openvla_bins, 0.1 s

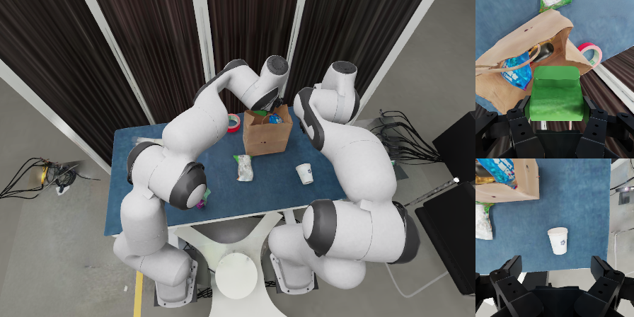R 314 -112 1031, 2 47 88, 100 -8 2, 85. L 111 -238 1096, -3 13 99, -93 -36 2, 59. Camera 1202, -2 -47 -88

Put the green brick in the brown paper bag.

128 128 128 128 128 128 255 130 128 129 130 129 128 121
